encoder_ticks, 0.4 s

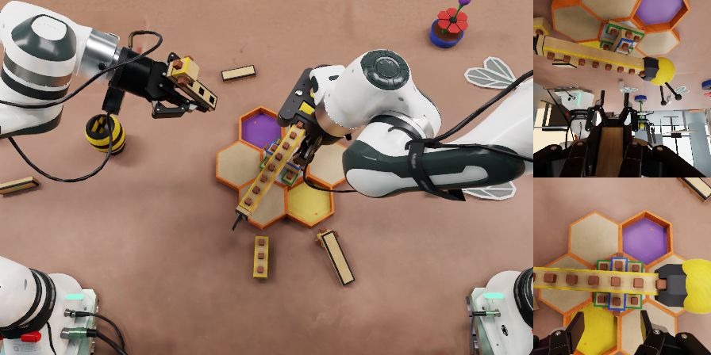R joints 33 1 22 -137 4 156 -9, 314 -53 184, 13 27 -96, 88 -47 -1, 63. L joints -11 -13 -13 -144 -77 118 -55, 359 152 301, -13 -86 -50, 99 -15 1, 31. Camera -89 19 1042, 36 1 -93, 0 -100 -2
2422,2064,2301,485,2094,3824,1941,63,1918,1901,1898,411,1169,3394,1424,31

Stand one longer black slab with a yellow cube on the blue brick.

2427,2121,2296,489,2003,3858,2043,63,1918,1901,1898,411,1169,3394,1424,0
